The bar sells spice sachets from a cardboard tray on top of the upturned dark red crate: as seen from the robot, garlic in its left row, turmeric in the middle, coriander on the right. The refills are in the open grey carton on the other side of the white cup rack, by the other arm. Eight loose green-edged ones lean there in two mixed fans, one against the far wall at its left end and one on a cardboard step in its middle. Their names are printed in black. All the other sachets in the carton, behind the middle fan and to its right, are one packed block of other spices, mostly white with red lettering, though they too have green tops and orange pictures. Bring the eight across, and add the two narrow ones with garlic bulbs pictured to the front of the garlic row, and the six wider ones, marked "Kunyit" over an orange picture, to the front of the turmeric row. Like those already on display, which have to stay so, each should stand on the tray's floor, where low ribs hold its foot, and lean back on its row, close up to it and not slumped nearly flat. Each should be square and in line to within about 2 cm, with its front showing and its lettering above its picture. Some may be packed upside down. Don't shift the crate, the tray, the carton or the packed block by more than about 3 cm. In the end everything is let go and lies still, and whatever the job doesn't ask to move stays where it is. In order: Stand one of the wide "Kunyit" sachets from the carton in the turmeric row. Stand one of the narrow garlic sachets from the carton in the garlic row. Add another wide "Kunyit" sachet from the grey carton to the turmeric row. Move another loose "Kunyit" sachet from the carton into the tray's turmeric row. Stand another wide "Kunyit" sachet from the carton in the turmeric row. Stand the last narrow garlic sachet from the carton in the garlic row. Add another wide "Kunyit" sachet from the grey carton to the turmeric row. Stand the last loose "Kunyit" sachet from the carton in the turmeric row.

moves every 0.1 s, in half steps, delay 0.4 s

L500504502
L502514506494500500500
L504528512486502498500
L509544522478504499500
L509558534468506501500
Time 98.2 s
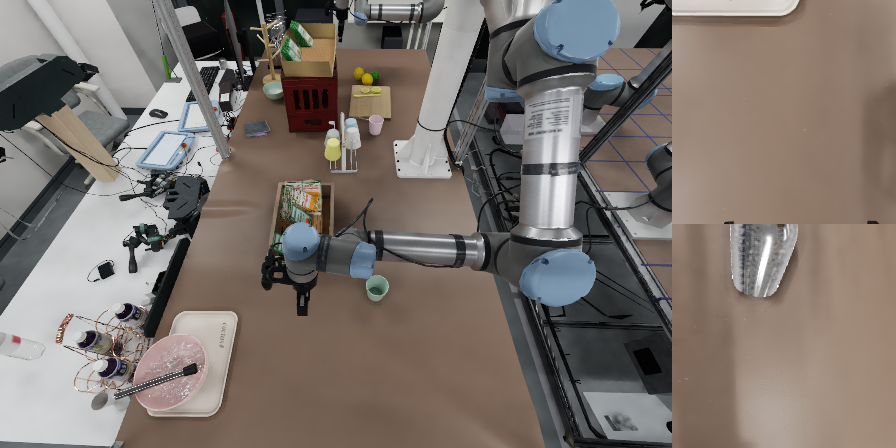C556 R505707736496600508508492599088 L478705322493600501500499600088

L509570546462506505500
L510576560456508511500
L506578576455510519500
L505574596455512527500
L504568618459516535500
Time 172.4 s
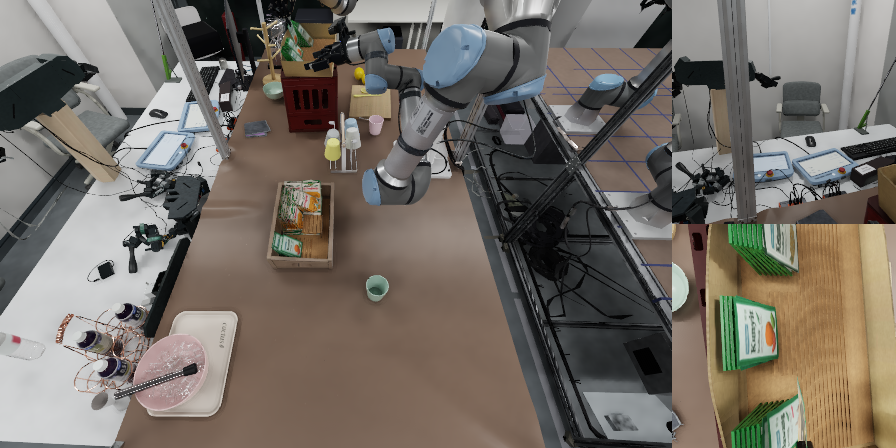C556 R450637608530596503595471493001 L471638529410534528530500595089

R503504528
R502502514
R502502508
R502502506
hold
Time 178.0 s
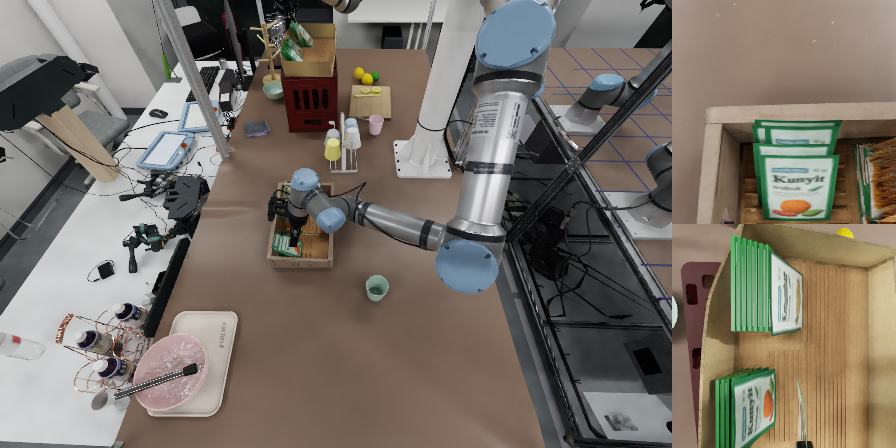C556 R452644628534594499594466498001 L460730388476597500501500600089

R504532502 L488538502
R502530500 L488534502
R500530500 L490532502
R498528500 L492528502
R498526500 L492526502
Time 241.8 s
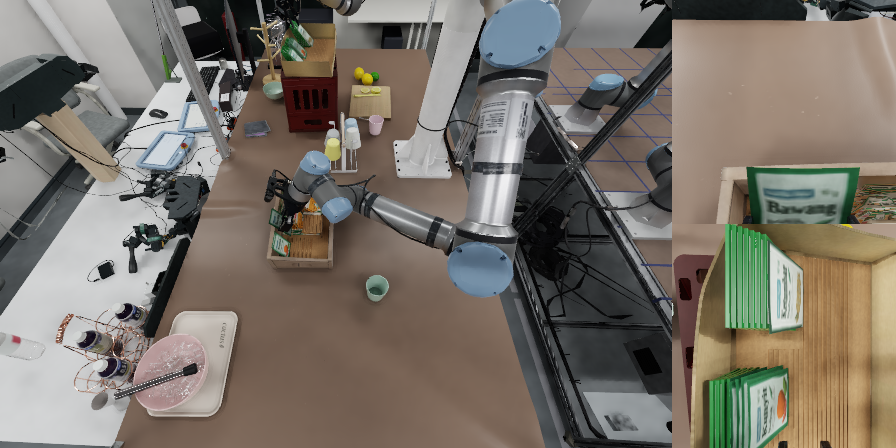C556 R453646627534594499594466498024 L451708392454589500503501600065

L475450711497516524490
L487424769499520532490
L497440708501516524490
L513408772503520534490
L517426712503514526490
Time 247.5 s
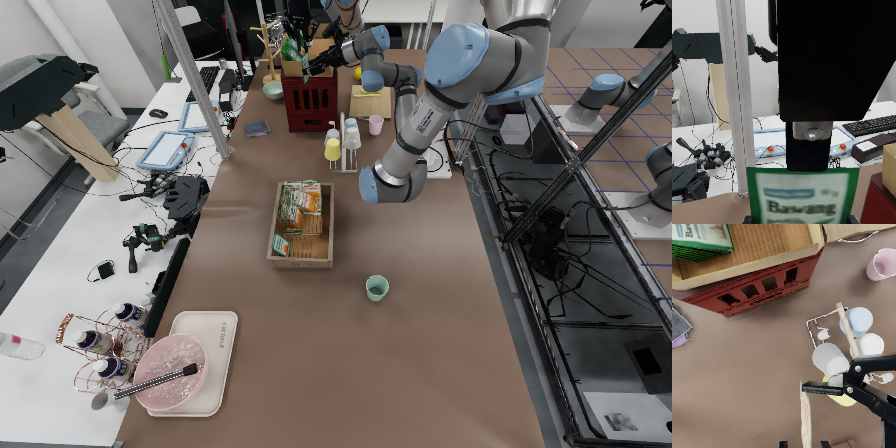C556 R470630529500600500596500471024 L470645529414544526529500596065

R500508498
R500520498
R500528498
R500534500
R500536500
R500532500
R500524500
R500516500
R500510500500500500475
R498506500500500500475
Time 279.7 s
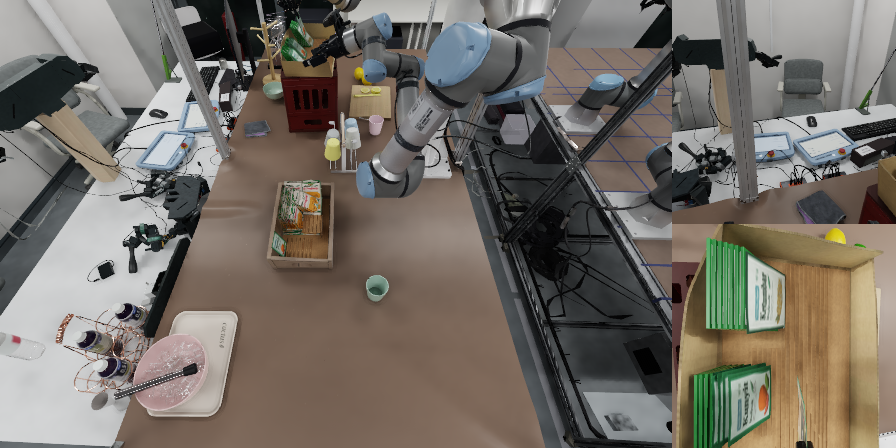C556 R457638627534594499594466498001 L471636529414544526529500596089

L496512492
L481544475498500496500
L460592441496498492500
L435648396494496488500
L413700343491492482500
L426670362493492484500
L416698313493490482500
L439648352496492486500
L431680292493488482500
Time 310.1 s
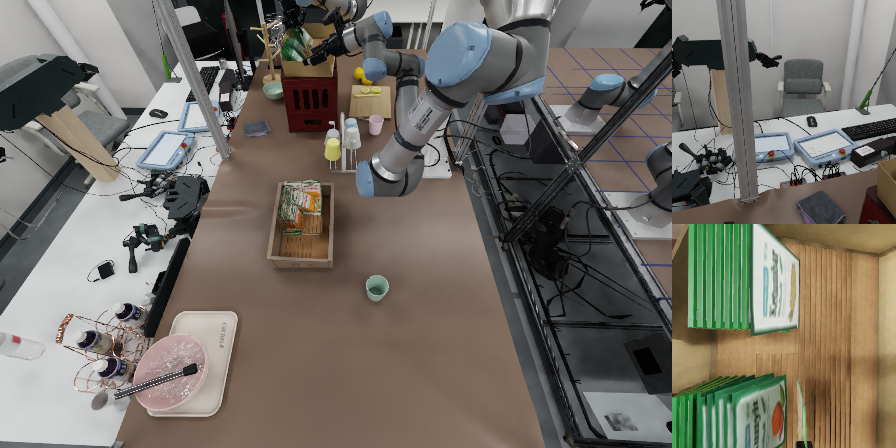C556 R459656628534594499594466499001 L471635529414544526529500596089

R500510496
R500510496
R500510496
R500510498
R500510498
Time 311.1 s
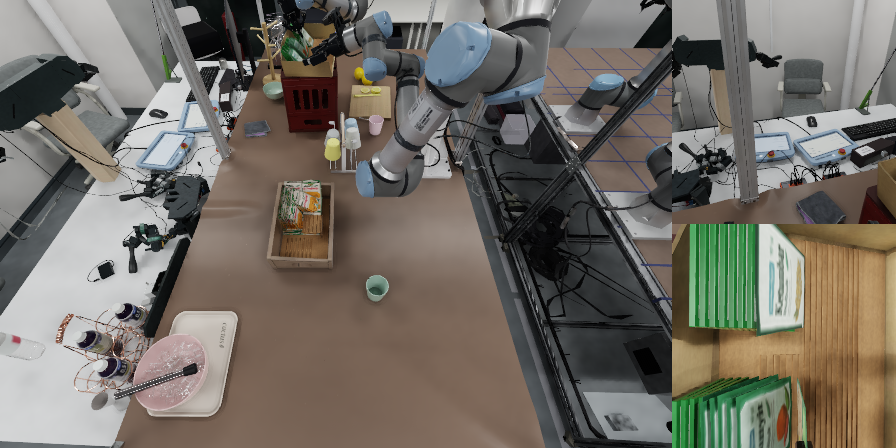C556 R459659627534594499594466499001 L471635529414544526529500596089

R500504498
R502504498
hold
hold
R502500498500502500523
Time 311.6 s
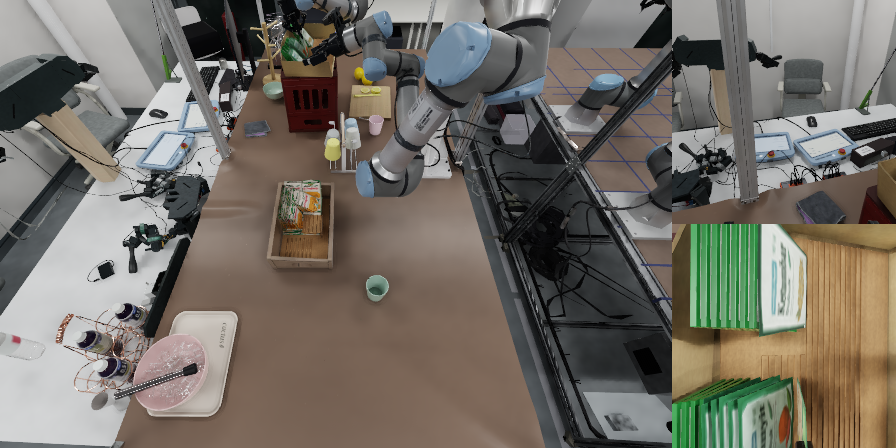C556 R459660628534594499594466499001 L471635529414544526529500596089

R500500498500500500523
R500500498500500500523
R500500498500500500523
R500500498500500500512
hold
R496488498
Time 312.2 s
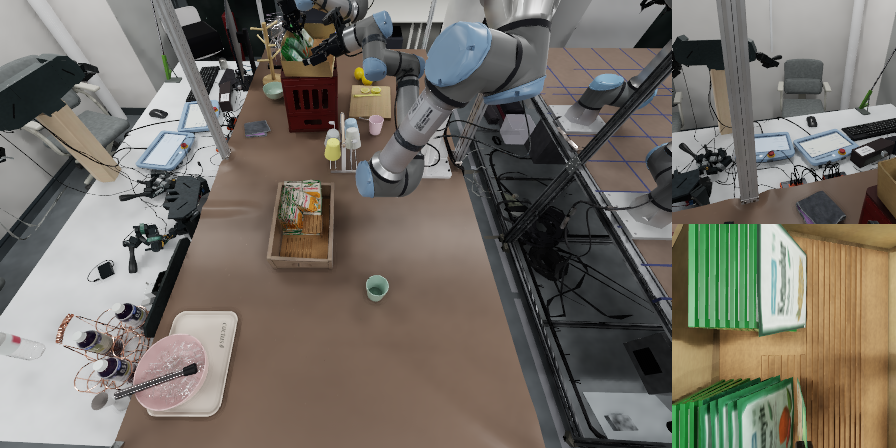C556 R459660627534594499594466498007 L471635529414544526529500596089

R492478498
R488466498
R486460498
R488454500
R492452500
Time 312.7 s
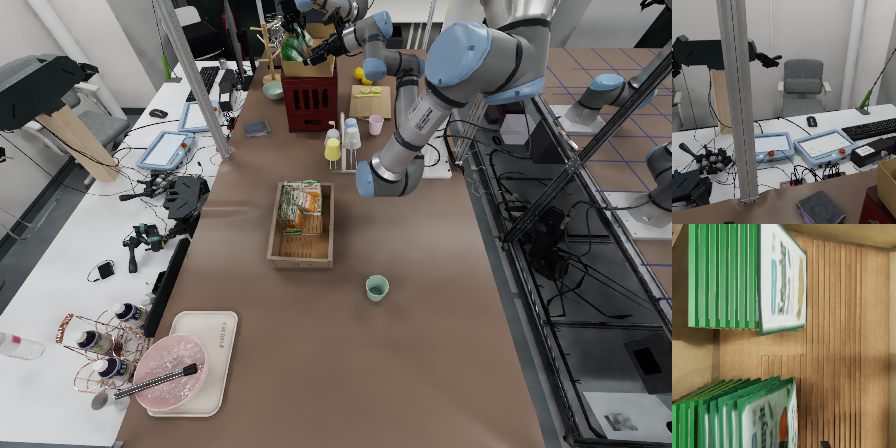C556 R459660627534594499594466498024 L471635529414544526529500596089

R494450500
R496448500
R498454502
R498454502502500500540
R500452502502500500540
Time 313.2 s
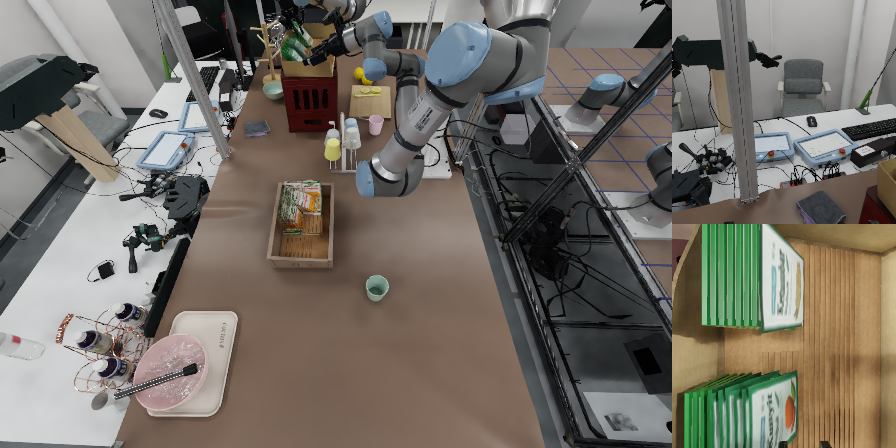C556 R457654627534594499594466498024 L471635529414544526529500596089

R500450502500500500540
R498448500500500500540
R498448500500500500540
R498446500500500500536
R498450500500500500524
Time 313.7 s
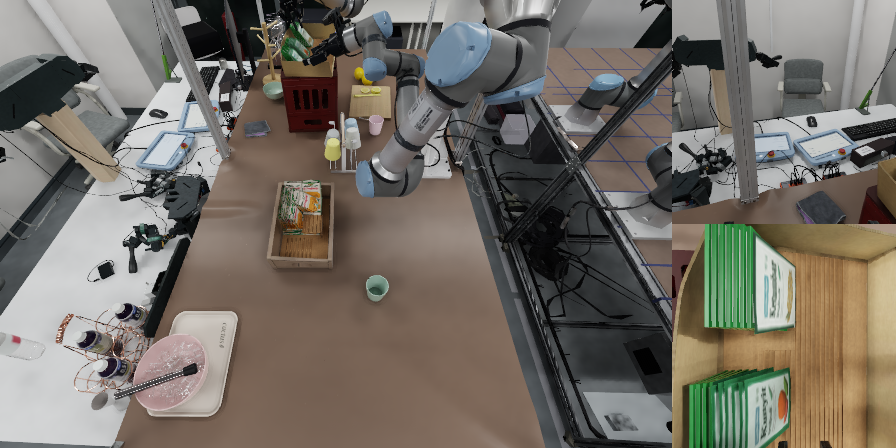C556 R457647627535594499594465498036 L471635529414544526529500596089

R500462500500500500524
R500474502500500500515
R500484502
R500490502
R500494500
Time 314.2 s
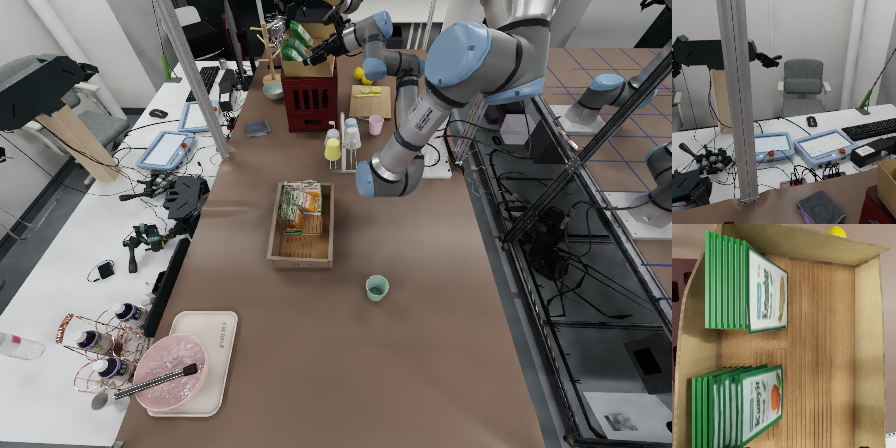C556 R457641627535594499594465498079 L471635529414544526529500596089

R500496500
R498496500
hold
hold
hold
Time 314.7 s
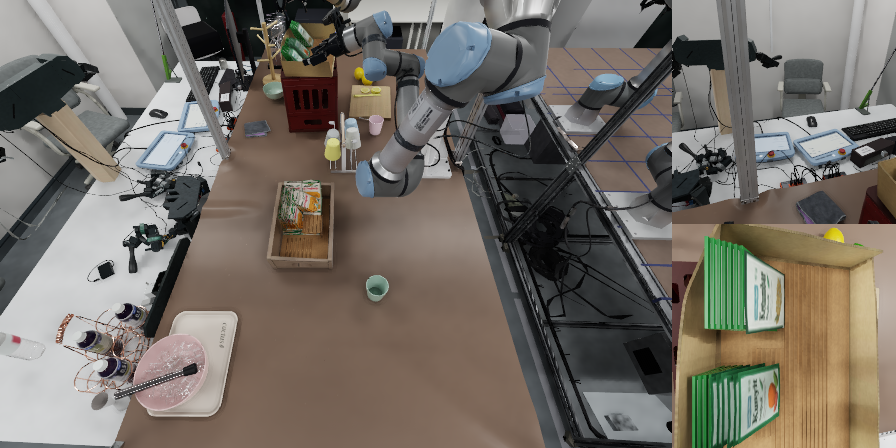C556 R457639627535594499594465498088 L471635529414544526529500596089

hold
hold
hold
hold
hold
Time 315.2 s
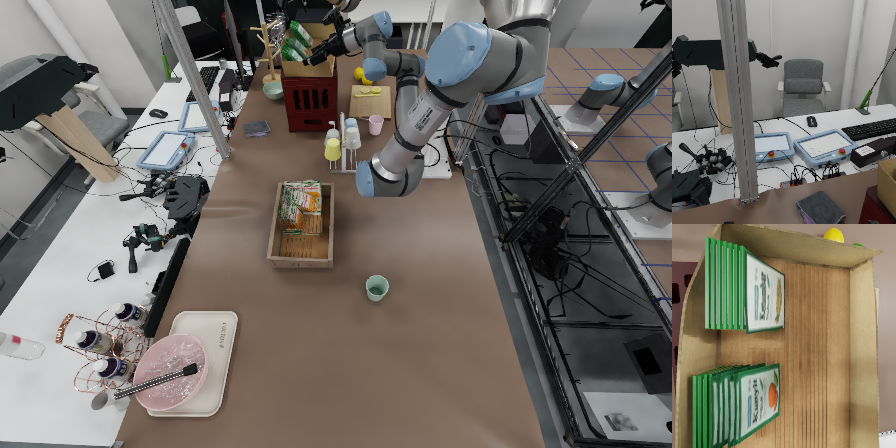C556 R457638627535594499594465498088 L471635529414544526529500596089

hold
hold
hold
hold
hold
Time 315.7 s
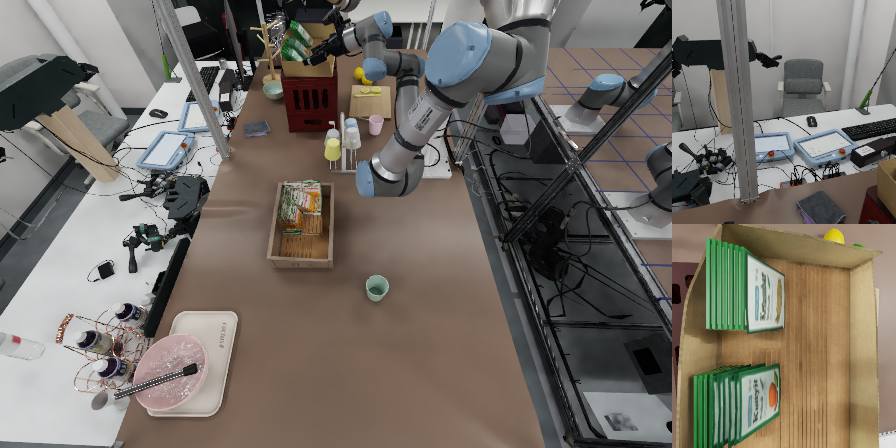C556 R457638627535594499594465498088 L471635529414544526529500596089

done
